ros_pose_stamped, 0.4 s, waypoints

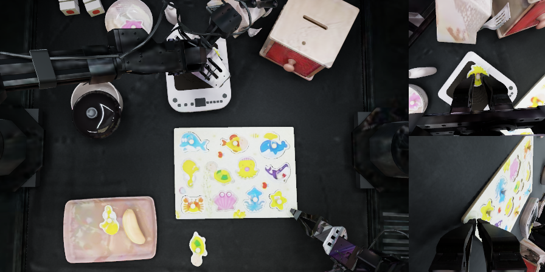R -153 -228 24, 39 63 -67, 36 57 74, 0. L 216 -22 52, 34 -33 -88, -70 -71 -1, 10. Camera -12 3 677, 7 -2 -100, 1 -100 2
right_pose: {position: {x: -0.1526, y: -0.2285, z: 0.0238}, orientation: {x: 0.253, y: 0.879, z: 0.389, w: 0.108}}
right_gripper: {position: 0.0000}
left_pose: {position: {x: 0.2155, y: -0.0220, z: 0.0522}, orientation: {x: 0.897, y: -0.370, z: 0.226, w: 0.089}}
left_gripper: {position: 0.0098}

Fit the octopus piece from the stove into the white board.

right_pose: {position: {x: -0.1491, y: -0.2336, z: 0.0160}, orientation: {x: 0.256, y: 0.883, z: 0.375, w: 0.115}}
left_pose: {position: {x: 0.1862, y: -0.0326, z: 0.0850}, orientation: {x: 0.868, y: -0.450, z: 0.194, w: 0.080}}
left_gripper: {position: 0.0000}
